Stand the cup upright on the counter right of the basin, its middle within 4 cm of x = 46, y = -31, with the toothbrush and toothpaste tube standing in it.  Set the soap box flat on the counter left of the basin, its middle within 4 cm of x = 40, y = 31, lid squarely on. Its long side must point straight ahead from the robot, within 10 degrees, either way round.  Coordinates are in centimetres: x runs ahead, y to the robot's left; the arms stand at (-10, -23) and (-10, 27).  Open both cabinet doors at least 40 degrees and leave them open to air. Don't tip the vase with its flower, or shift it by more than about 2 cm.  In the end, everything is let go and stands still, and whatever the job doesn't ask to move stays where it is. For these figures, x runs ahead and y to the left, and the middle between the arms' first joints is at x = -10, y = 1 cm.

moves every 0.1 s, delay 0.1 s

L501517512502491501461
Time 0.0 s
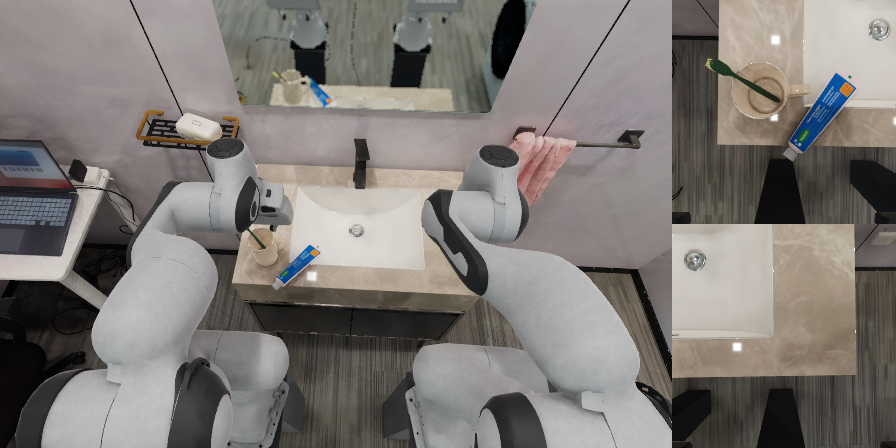C558 R574706367502600500600498494078e565620252 L448708373501600499600499496078e442621259

L502533524505482501461
L503552535506473502477
L504568540504468503500
L504575543503466502511
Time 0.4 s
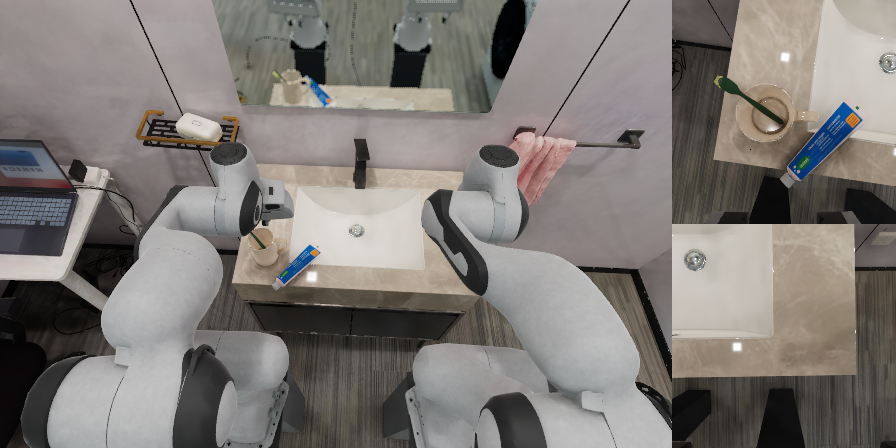C558 R574706367502600500600498494078e565620252 L448713380499600508599500512034e443619265

L505577546503465502500
L504574545503467502500
L504568544503468502500
L504548534501478500500
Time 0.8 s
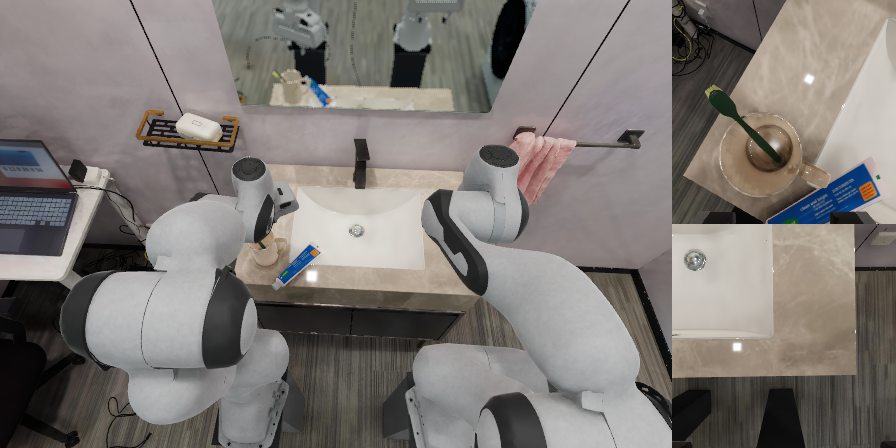C558 R574706367502600500600498494078e565620252 L448732391493599513589501545040e446615288

L504530523500487499500
L502515514499495499500
L500505508
L500502504
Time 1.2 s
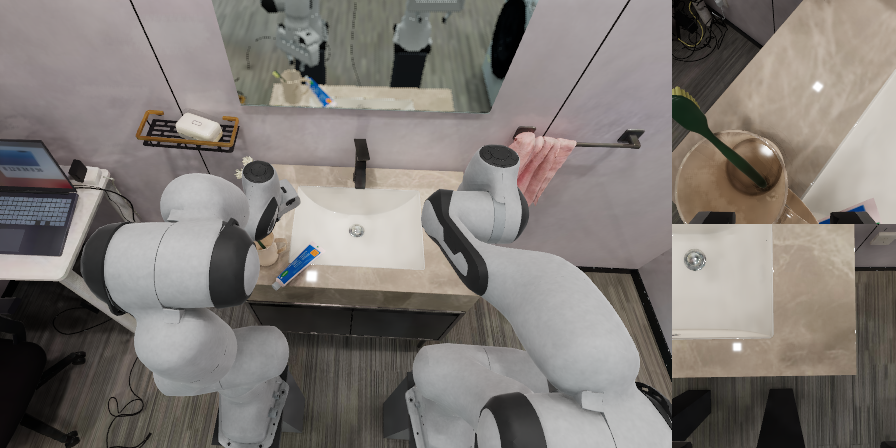C558 R574706367502600500600498494078e565620252 L449741397492599513582500557040e445615304

L500502502
L500503501
L500503501
L500503501
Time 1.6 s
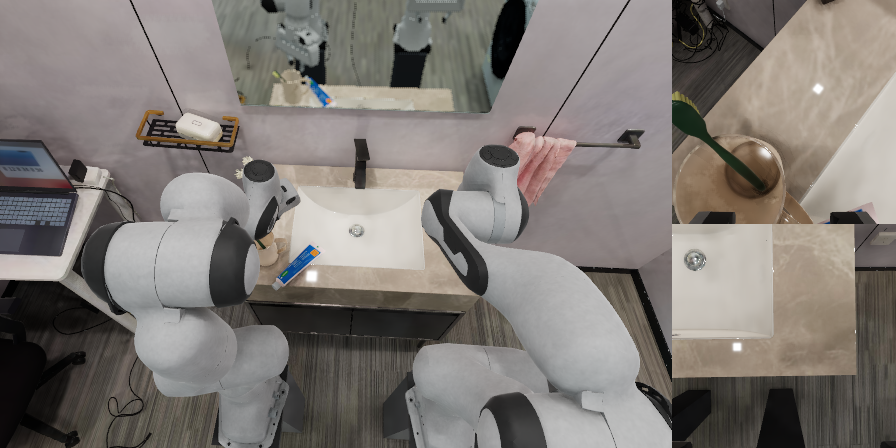C558 R574706367502600500600498494078e565620252 L449741398491599513582500558040e445615305

L501503501
L501503501
L501503501
hold
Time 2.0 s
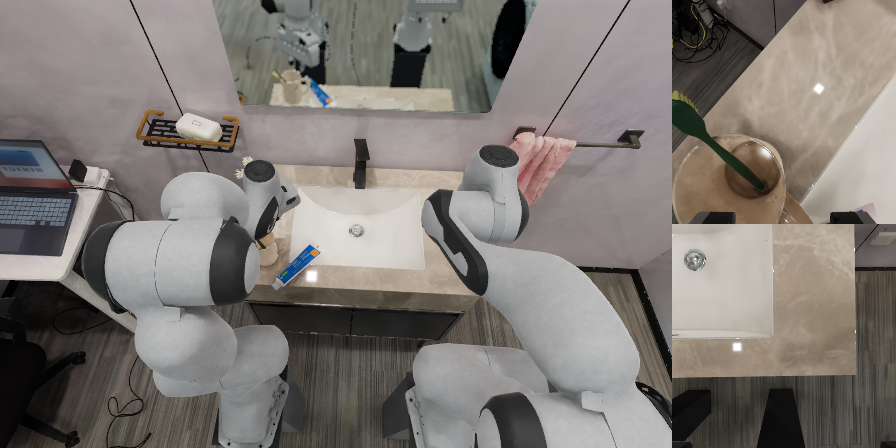C558 R574706367502600500600498494078e565620252 L449742398491599513582500558040e445615305

hold
hold
hold
hold
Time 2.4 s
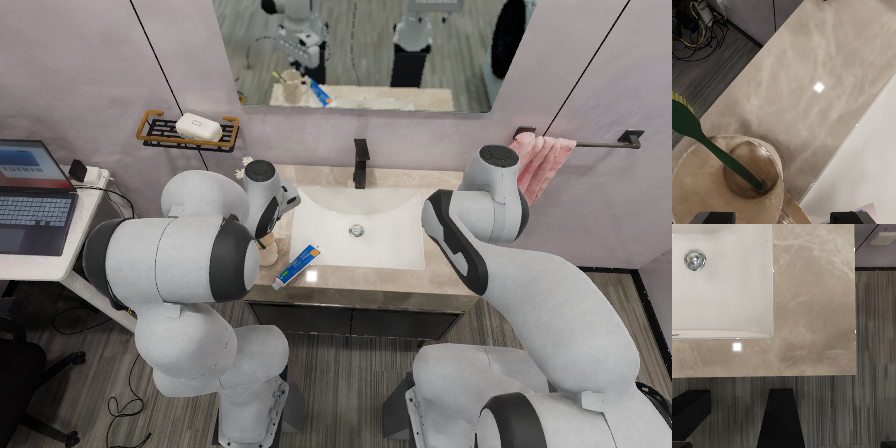C558 R574706367502600500600498494078e565620252 L449742398491599513582500558040e445616307

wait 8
L499515500
L498531500
L499543501
L500550501
L501549501499499497500
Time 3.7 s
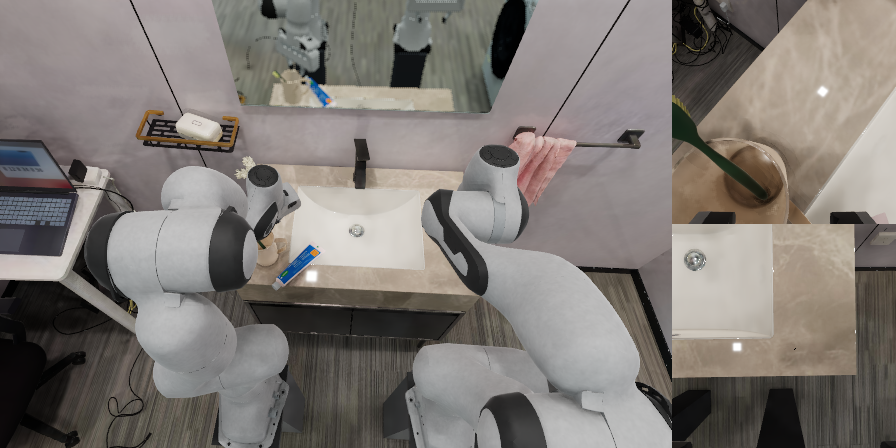C558 R574706367502600500600498494078e565620252 L448748398488598513582502558040e444617312

L500544504499499497500
L500530506
L501517507
L503508506501501499494
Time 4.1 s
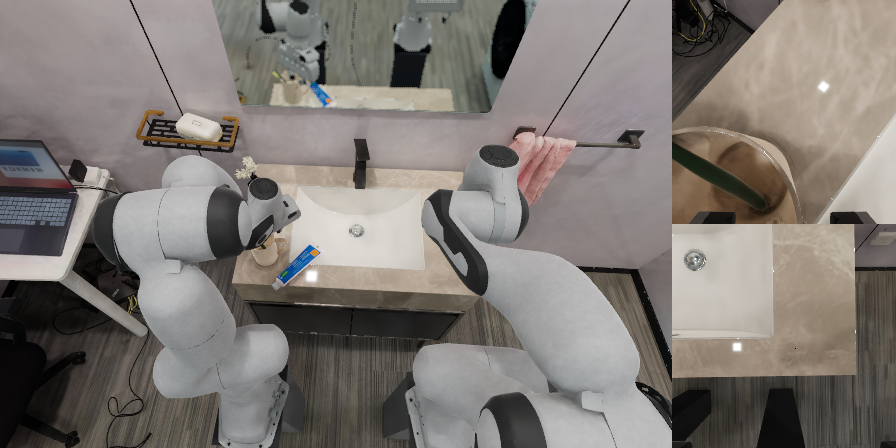C558 R574706367502600500600498494078e565620252 L447759397490599512581501559040e440621323

L504502505501501499494
L504500503501501499489
L503501503501500499489
L502501502501500499494
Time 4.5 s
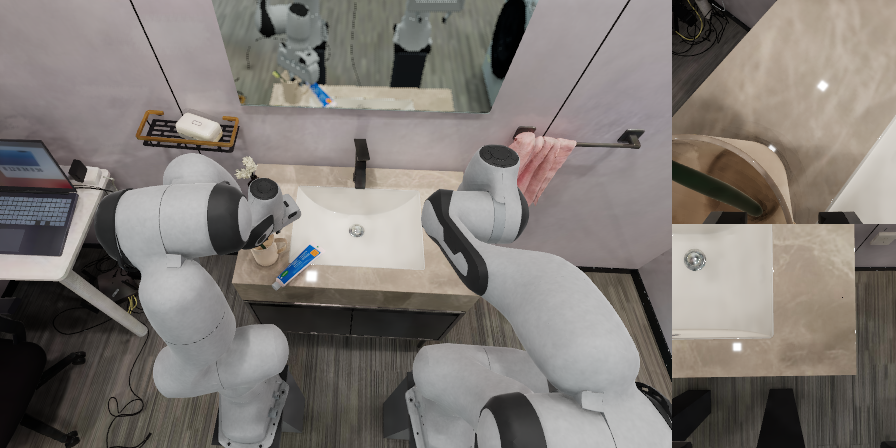C558 R574706367502600500600498494078e565620252 L448760398490599512581501558022e440622325

L501501501501500499492
L501502500500500500489
L501502500500500500493
L501502499499500500495
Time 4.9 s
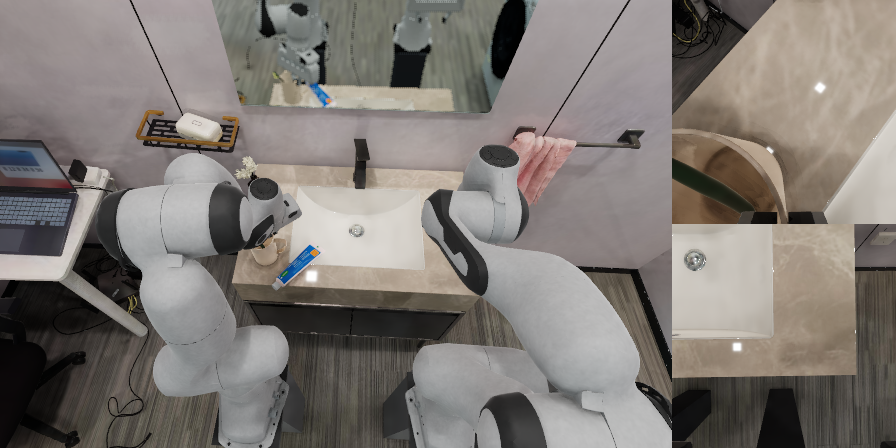C558 R574706367502600500600498494078e565620252 L448760399491599513582500558005e440622325

L500502499500500500495
L500502499500500500495
L500502499500500500495
L500502499500500500495
L500502499500500500504
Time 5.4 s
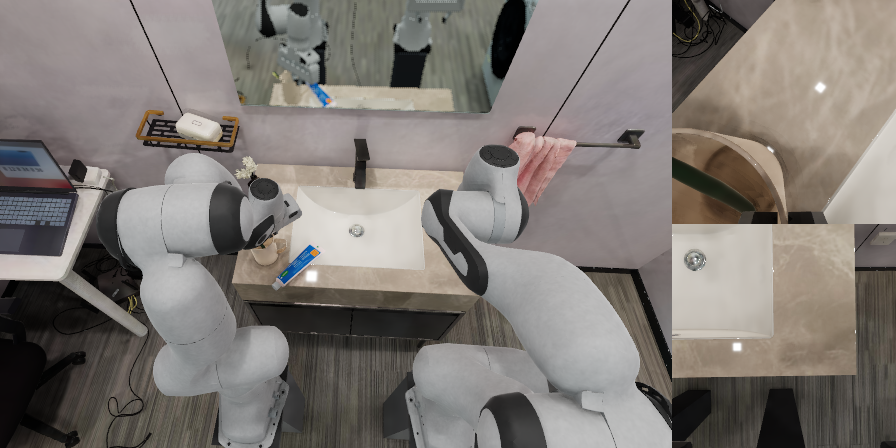C558 R574706367502600500600498494078e565620252 L448760399490599513581500558004e440622325

hold
hold
hold
hold
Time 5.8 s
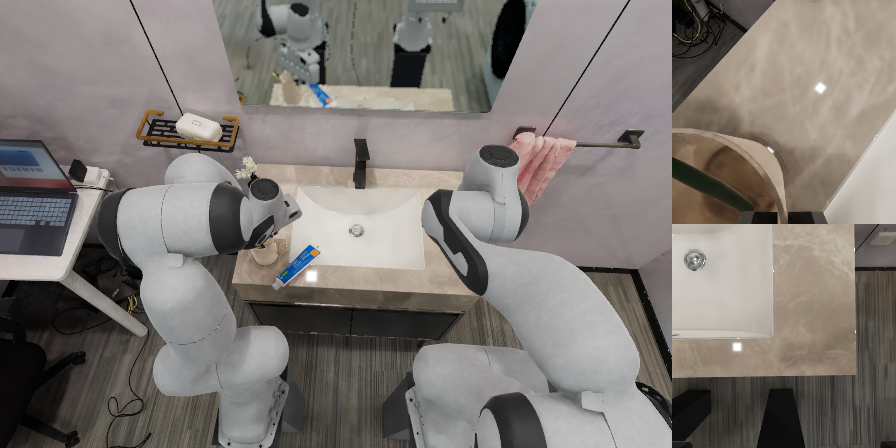C558 R574706367502600500600498494078e565620252 L448760399490599513581500558004e440622325

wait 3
R511506497 L501483500
R522511493 L501464502
R533517490 L517450503499505500500
R541522487500499501500 L530439504500510501500
R544524486 L554445503501517502500
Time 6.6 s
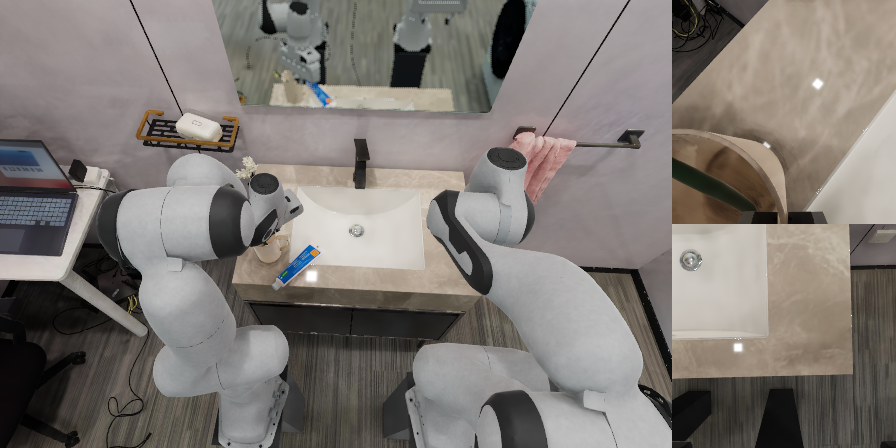C558 R578708367501600501600499492078e565620252 L452756401493599512581499558004e442621323

R543525486 L573456502501522503500
R542525487 L586470501501525502500
R541526488 L592480502500527502500
R542526489498498500500 L592486505499527501500
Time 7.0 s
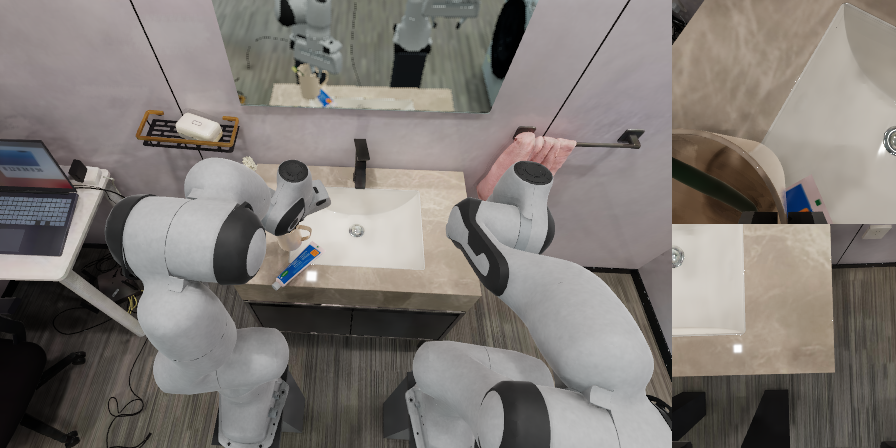C558 R590713363500600502600500492078e565620253 L473746403494599516591499541004e447618316

R542526489498498500500 L591491508498527502500
R531521492498498500500 L590496512498527502500
R520515495498498499500 L591498514498527502500
R510510497498497498500 L593499514498527501500
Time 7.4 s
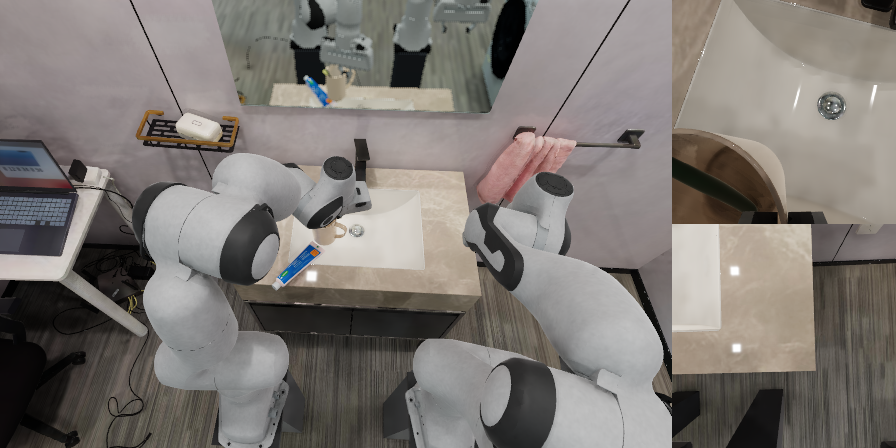C558 R600718361498600501600502492078e566619256 L502743404498599517598499517004e453621321

R506507498499497498500 L594498514498527501500
R505506499499497498500 L595497514499528501500
R505506499 L596496515499528502500
R504506498 L594497515499527502500
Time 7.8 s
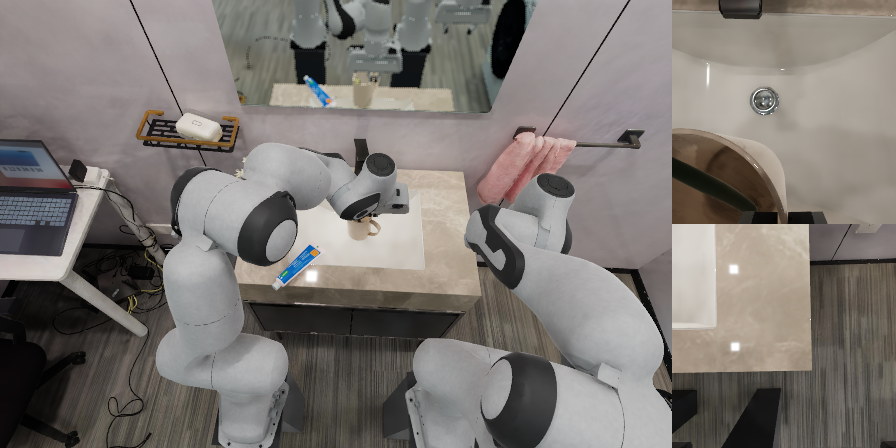C558 R601719361499600501600501493078e566619257 L529745407502599516600499493004e459628333

R504505498 L594498515500526501500
R503503499 L590499515500524501500
R502501499 L587500514500523501500
L581500514500522501500
